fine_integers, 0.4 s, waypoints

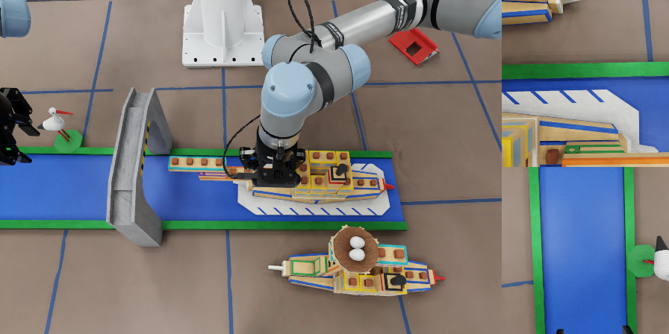R 510 -395 216, -1 1 -100, -100 7 1, 57. L 541 88 104, 0 0 -100, -9 -100 0, 51. Camera 845 -9 791, -42 7 -91, 8 100 5
50965,-39474,21570,-21360,23011,166,5712,54087,8776,10359,-31351,1428,14,5109

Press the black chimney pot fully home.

50971,-39475,21573,-21360,23013,166,5726,58312,10574,16966,-31362,701,-88,5154
